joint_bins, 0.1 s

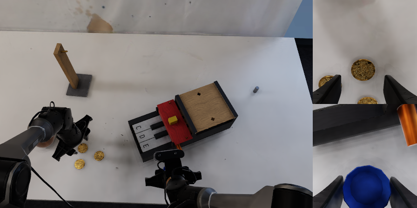R joints 67 100 -43 -48 33 103, 180 -32 43, 46 7 -88, 15 -99 0, 51. L joints -6 96 -46 -3 43 -62, 263 278 45, 0 0 -100, 86 -51 0, 50. Camera -7 6 875, 46 2 -89, 3 -100 0

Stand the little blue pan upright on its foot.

128 129 129 126 127 131 116 128 128 128 128 128 128 127
